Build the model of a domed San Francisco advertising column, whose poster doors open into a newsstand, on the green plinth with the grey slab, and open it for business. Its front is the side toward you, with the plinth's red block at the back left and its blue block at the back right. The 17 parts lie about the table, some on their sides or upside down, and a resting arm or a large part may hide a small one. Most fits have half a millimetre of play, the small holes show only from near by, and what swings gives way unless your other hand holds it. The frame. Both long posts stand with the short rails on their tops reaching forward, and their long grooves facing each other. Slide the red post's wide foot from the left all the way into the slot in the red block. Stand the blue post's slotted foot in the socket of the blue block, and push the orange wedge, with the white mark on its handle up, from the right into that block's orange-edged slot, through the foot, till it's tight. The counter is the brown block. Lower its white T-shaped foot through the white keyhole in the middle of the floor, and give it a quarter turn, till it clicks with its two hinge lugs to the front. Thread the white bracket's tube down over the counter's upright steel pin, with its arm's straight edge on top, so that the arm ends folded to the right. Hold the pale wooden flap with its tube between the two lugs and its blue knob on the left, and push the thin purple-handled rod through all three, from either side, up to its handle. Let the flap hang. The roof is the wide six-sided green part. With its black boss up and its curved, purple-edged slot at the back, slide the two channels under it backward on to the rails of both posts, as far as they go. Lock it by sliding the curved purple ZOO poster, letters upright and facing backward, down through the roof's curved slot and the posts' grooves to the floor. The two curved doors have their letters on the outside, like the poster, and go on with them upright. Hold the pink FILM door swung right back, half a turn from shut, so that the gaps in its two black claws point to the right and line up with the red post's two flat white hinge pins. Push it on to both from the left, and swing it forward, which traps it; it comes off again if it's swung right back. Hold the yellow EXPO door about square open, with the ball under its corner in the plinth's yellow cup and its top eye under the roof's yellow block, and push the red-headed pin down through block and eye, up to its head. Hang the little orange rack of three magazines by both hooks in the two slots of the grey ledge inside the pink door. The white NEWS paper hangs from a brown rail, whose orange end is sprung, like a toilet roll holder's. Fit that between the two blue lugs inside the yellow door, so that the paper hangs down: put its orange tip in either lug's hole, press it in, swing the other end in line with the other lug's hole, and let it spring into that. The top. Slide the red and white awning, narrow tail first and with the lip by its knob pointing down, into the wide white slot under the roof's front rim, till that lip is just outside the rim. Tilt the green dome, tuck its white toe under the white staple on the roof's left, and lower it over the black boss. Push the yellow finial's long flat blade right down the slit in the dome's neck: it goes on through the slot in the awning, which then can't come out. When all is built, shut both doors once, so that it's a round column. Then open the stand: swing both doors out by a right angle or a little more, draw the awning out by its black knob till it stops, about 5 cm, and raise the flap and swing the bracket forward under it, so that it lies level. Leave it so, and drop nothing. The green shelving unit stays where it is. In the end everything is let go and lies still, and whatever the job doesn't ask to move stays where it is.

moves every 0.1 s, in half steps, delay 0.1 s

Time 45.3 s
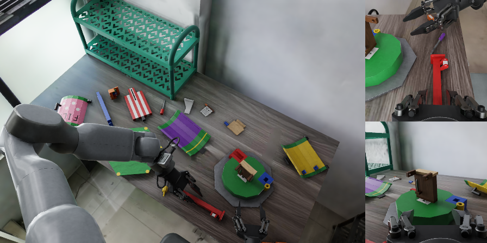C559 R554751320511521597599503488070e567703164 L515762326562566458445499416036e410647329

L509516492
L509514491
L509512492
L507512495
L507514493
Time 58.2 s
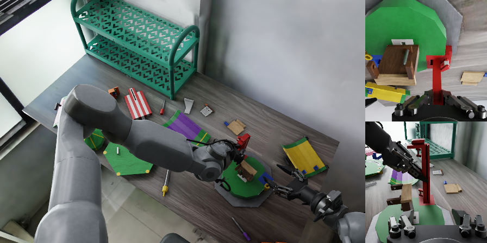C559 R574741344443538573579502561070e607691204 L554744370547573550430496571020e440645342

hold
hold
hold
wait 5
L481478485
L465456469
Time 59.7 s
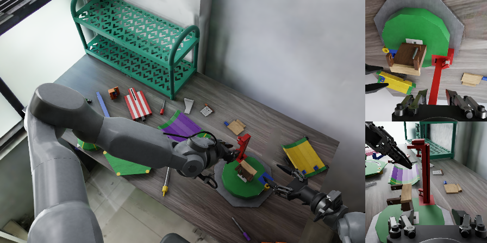C559 R574741344443538573579502561070e607691204 L545733364555573541429515569035e423639338

L480478511475494474500
L478482512473494474500
L476480514473494474500e448506466
L470484517475494474500e450508466
L468486517475492474500
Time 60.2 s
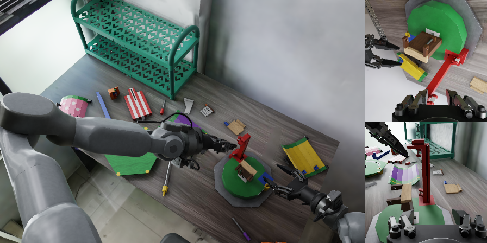C559 R574741344443538573579502561070e607691204 L541727365571565526435548558035e409639330

L460492519476492476500
L458490519475492474500
L449496522475490474500
L447498525476490476500
L441502526476490476500
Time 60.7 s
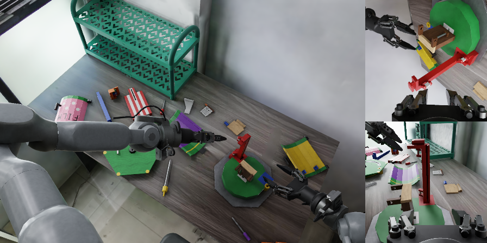C559 R574741344443538573579502561070e607691204 L532724368585550518447575539035e401639324

L438502528475488474500
L434506529476488476500
L433508527476490476500
L433506527476488476500
L432508529476486478500
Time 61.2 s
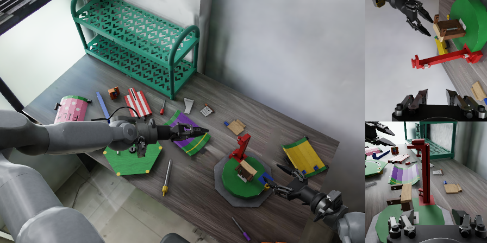C559 R574741344443538573579502561070e607691204 L518722374594531517466593516035e397640321

L435506527478488475500
L435506525478488475500e496520490
L437510524476486478500e496522490
L439504526476484476500
L443504523478484475500
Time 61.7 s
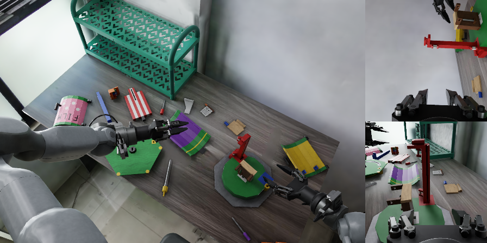C559 R574741344443538573579502561070e607691204 L500722382596511525492599489035e396644319

L443506521478484477500
L442506519478482477500
L443504521478482477500
L444506519476484478500
L442504519476482478500
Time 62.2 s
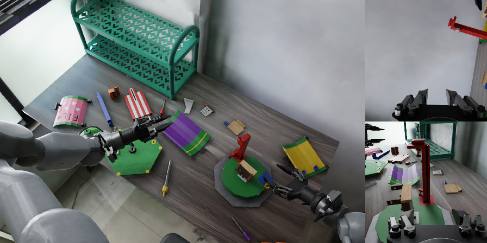C559 R574741344443538573579502561070e607691204 L487722387593497538515595472035e397647318

L444504519478482477500
L446504517478482477500
L446504519478480477500
L444504519478480477500e489510484
L446504519478480479500e487506482
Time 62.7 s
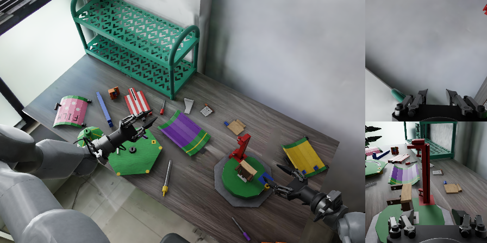C559 R574741344443538573579502561070e607691204 L473722393582487555540581458035e396649316

L443500521478478479500
L444498519478478479500
L450498516479474481500
L471496509487490484500
L473496508489492484500e454548406
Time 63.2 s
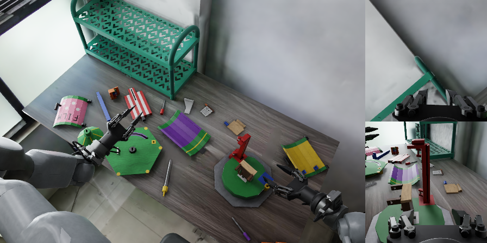C559 R574741344443538573579502561070e607691204 L459722399566488574562564455035e390650308

L450496518484482478500e455550400
L421494527477470473500e464522425
L406490531475464474500e470490454
L435492523478472479500
L458498515479476481500
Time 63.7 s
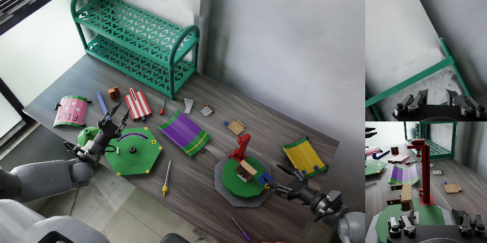C559 R574741344443538573579502561070e607691204 L446723404548490587580545461035e384654297

L460504515481476483500
L464512514481476483500e492494489
L468520513479476485500e493504483
L469520511481474483500
L475528510481472483500
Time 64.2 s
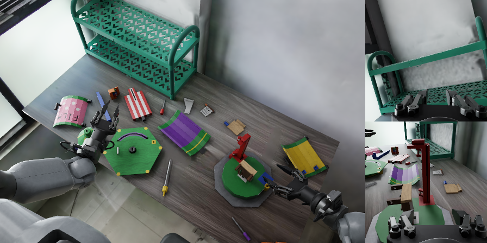C559 R574741344443538573579502561070e607691204 L433727409523503597594524477035e382652295

L479534507479472485500
L485536508481472485500
L489538510484472486500e509560470
L491546508482470487500e515570469
L485546508481468485500
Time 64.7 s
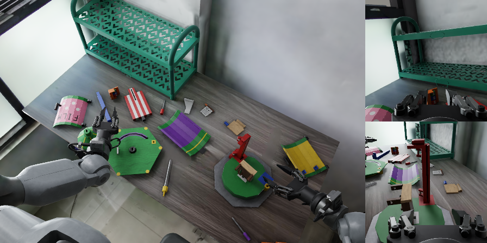C559 R574741344443538573579502561070e607691204 L427740410497521598599510500035e385661292

L490542512484470486500
L488544512484470486500
L487542510484472488500
L489532510486476490500
L493524509489482492500
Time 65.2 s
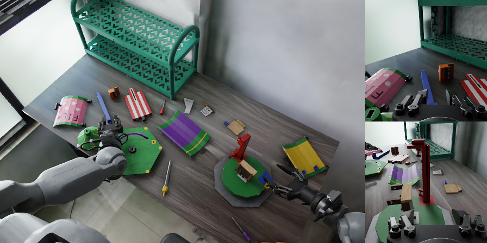C559 R574741344443538573579502561070e607691204 L423752411476538589597502525035e391673290

L497512509495490497500
L495510507497492496500
L494514503495490497500
L497514505493490497500
L499510506495492495500
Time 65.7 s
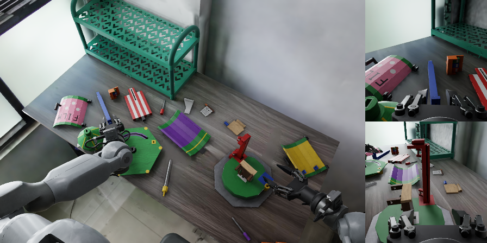C559 R574741344443538573579502561070e607691204 L422756412470544585594500533035e395678291

L497510505495492497500
L497512505495490497500e518520499
L499510504495492497500e518520499
L499504504
L499496504
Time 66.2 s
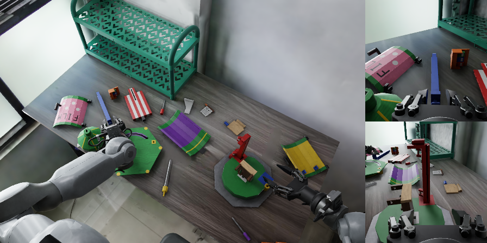C559 R574741344443538573579502561070e607691204 L421759412466548581592499539035e398681291

L501496504
L502498502
L502498502
L502498502
L503496504
L502496502
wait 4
L500496498502498498500
L499494494
L499496494
hold
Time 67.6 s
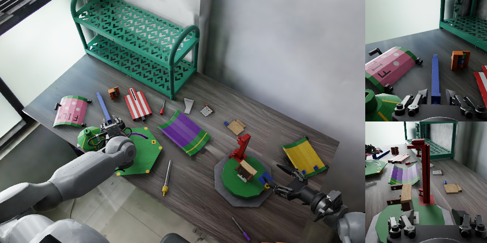C559 R574741344443538573579502561070e607691204 L421758412466548581592498540035e398681291

hold
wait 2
L489512518
L481522533
L479524534
L484522527
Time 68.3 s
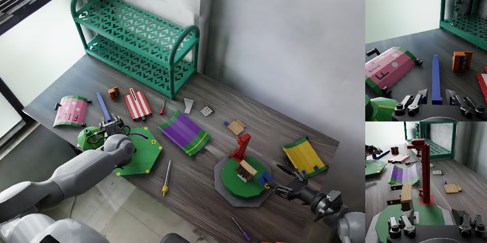C559 R574741344443538573579502561070e607691204 L419760416466548581592498540035e399682292

L491516520
L492512515
L494510515
L494510513
L496510513
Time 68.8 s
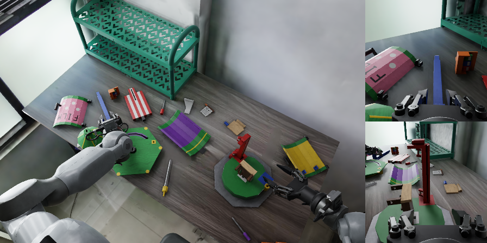C559 R574741344443538573579502561070e607691204 L416764420466548581592498540035e402684294

L496510513
L496510513
L498508511
L501504506
L502502502
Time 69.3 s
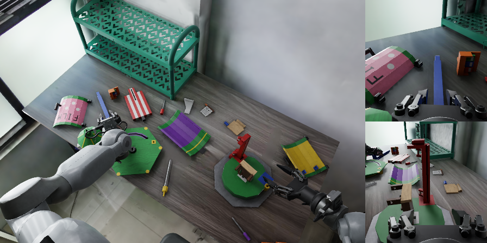C559 R574741344443538573579502561070e607691204 L414765423465548581591498540035e404685296

hold
L504502501
hold
hold
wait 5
L500500500500500500465
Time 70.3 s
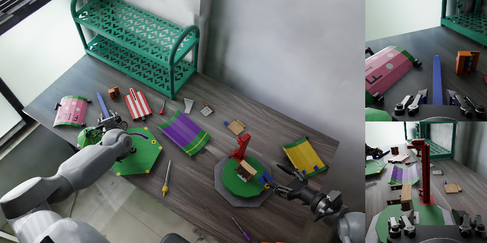C559 R574741344443538573579502561070e607691204 L415766423466548581592498540035e405685296

L500500500500500500465
L500500500500500502477
L500500500500500500485
L500500500500500500485
L498500500500500500485
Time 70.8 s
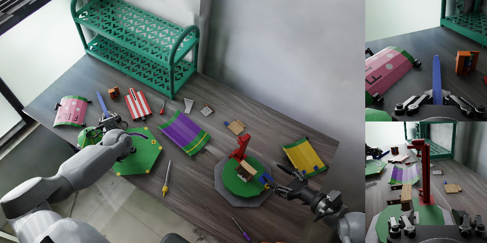C559 R574741344443538573579502561070e607691204 L415766423465548581592499540016e404685296

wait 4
L500460498
L500420498
L503434506
L507476503
L503504493
L503502495
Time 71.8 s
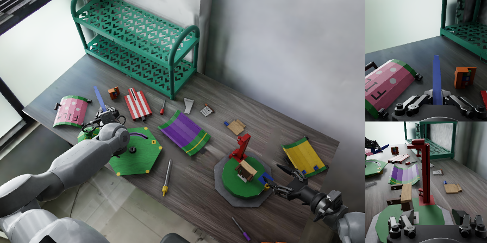C559 R574741344443538573579502561070e607691203 L414756423465548581592499540016e399680296

hold
hold
hold
R519510481505500503500 L502474488504510501490
R538520461507500507500 L504446475508522501490
R553534449505502505500 L502434475511524502490
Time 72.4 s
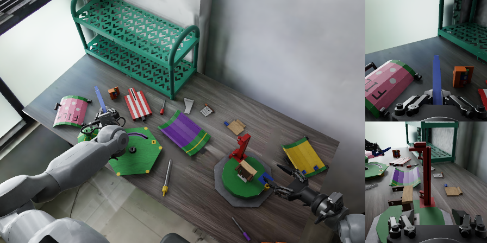C559 R575741342441534573578501562070e607691202 L415753421469546583593498536016e396677294

R555534449505502505500 L510434474512524500490
R555532449507500507500 L511436470512526500490
R555532451505502507500 L507438470511524502490
R553532453505504505500 L507438470511524502490e462414488
R553530451507502507500 L509436470512526500490e466410487
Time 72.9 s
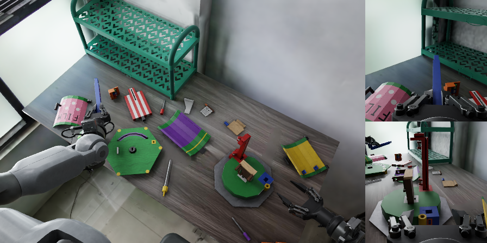C559 R587748329440525576578501562070e607691196 L416735414490536593599496512016e381654289

R551530451505502507500 L507440470510522500490
R534520472 L508438472511522502490
R511508492 L507434470512526502490
L499438472510522500490
L499438472510520500490
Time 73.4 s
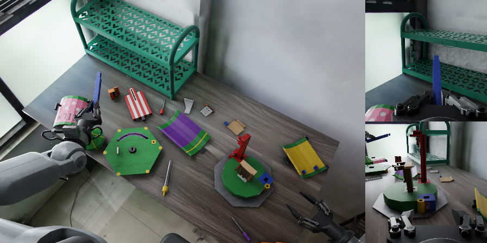C559 R594752323439521577579503562070e607691195 L418720408509527596600497492016e374642280

L506428473514524500490
L502436473512522500490
L505440471512524502490
L519438469515528504490
L511458478511518502490
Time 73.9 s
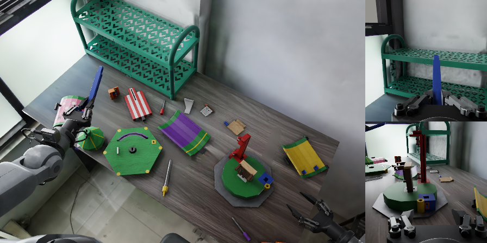C559 R594752323439521577579503561070e607691195 L421705400530517594595500469016e371640262

L521468478512520502490e500502476
L542468469517532503490e500508478
L545478466517532505490
L552484471519532505490
L564494469517532505490
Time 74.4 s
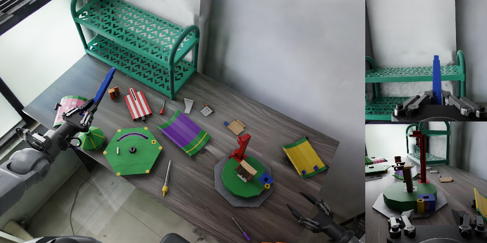C559 R594752323439521577579502561070e607691195 L433697391556505583582510444016e371641257

L562498472517532505490e508542501
L538500484511520502490e510550486
L533496489512516502490
L555496477515528506490
L542498483511520504490e512544496
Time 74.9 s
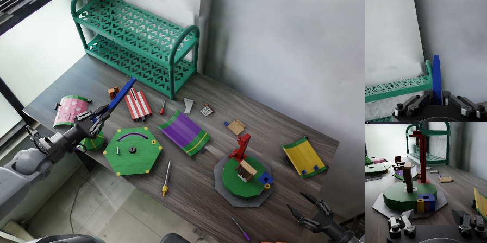C559 R594752323439521577579502561070e607691195 L447697384574498567566521427016e373648258

L538498486511518504490e516558487
L551496476515526504490
L538492486512520502490
L538498486511520504490e517546505
L555502475515526506490e521558507
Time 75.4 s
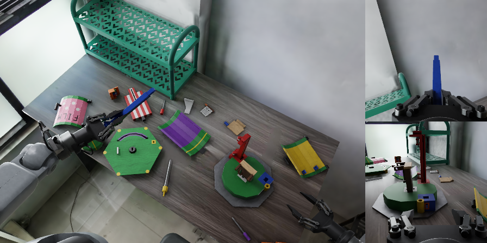C559 R594752323439521577579502561070e607691195 L458697378586497550549531418016e375656261

L537492490512516502490
L540494485513518504490
L555498475517528507490e521546519
L542496483513520506490e527558502
L537492490513514504490
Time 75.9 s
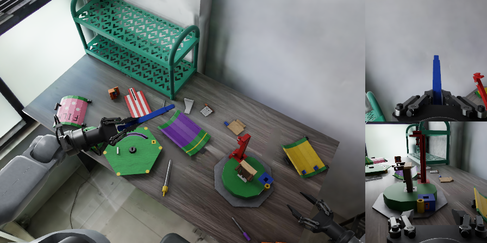C559 R594752323439521577579502561070e607691195 L470697372595496532531543415016e380666264

L553496475518524509490
L540494483513518506490e524540512
L540496485513518506490e532552507
L553496477520522509490
L541488487515516506490
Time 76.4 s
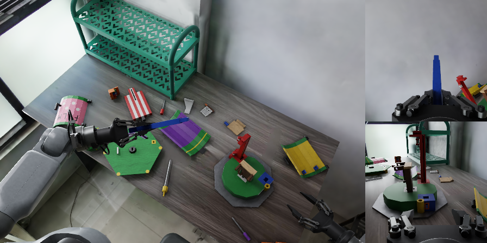C559 R594752323439521577579502561070e607691195 L481698366599501514511556418016e385675267

L542492483513518506490e529536518
L556500473520526511490e538548524
L541490487515516504490
L542488485515516506490
L556498473518524511490e532530533
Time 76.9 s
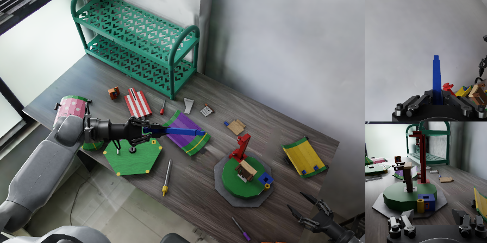C559 R594752323439521577579502561070e607691195 L491698361600507499495565424016e391681273

L543492479513518506490e538538520
L544488485515516504490
L555498475520524511490
L542490483515518506490
L542494481515518508490e525514528
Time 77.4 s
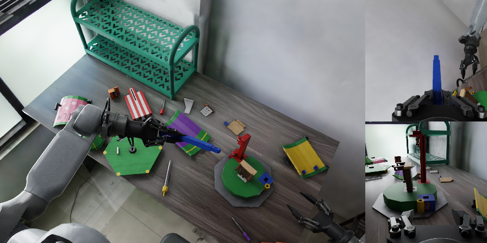C559 R594752323439521577579502561070e607691195 L503698355597516483476574437016e397685280

L554502473520522513490e528514538
L544488483515516506490
L541492479517516507490
L554500473524520512490
L543490479517514507490
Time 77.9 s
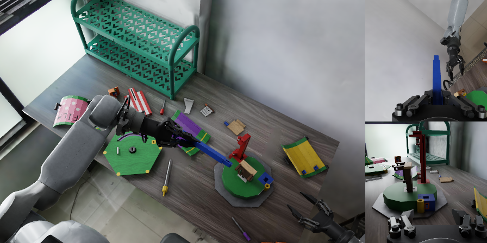C559 R594752323439521577579502561070e607691195 L515699348590531470458580456016e402686289

L543490479517514507490e509490533
L554500473525518514490e514486546
L541492479517514507490
L541492479517514507490
L555500475525518514490
